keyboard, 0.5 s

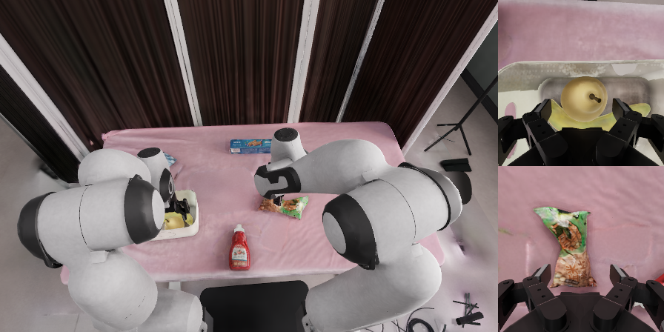R 103 973 546, 3 100 -4, -37 -3 -93, 79. L -312 1022 469, 3 97 -24, -99 0 -11, 80. Camera 1102, -2 82 57, 100 2 0

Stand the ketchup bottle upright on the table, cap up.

R> a21 f5 s13 k5 e9 l4 x1 L> a3 r47 w3 q2 x1
